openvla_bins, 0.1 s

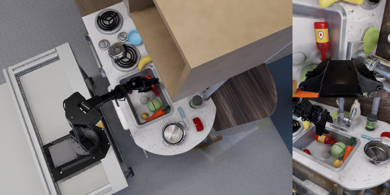R 31 -53 983, 55 -8 83, 69 -52 -51, 37. Camera 1060, 0 -23 -97

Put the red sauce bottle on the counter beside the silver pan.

127 127 130 127 130 131 193
